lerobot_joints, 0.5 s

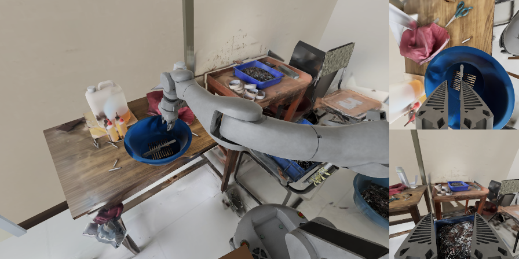R joints -127 5 21 -165 17 -20 5, 339 -327 154, 93 -9 -35, -9 -100 0, 119. L joints -68 69 128 -75 -15 14 -59, 638 534 169, 37 8 -92, -90 -19 -38, 37. Camera -70 685 792, 68 -29 -68, -40 -92 0
{"right_j1.pos": -126.8, "right_j2.pos": 5.4, "right_j3.pos": 20.6, "right_j4.pos": -165.3, "right_j5.pos": 17.1, "right_j6.pos": -19.8, "right_j7.pos": 5.2, "right_grip.pos": 99, "left_j1.pos": -68.1, "left_j2.pos": 68.6, "left_j3.pos": 128.1, "left_j4.pos": -75.4, "left_j5.pos": -15.1, "left_j6.pos": 14.3, "left_j7.pos": -58.7, "left_grip.pos": 30}

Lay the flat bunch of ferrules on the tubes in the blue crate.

{"right_j1.pos": -120.8, "right_j2.pos": 5.4, "right_j3.pos": 36.4, "right_j4.pos": -166.7, "right_j5.pos": 32.4, "right_j6.pos": -26.6, "right_j7.pos": 0.8, "right_grip.pos": 99, "left_j1.pos": -63.6, "left_j2.pos": 66.7, "left_j3.pos": 117.0, "left_j4.pos": -89.9, "left_j5.pos": -37.0, "left_j6.pos": 41.3, "left_j7.pos": -44.4, "left_grip.pos": 52}
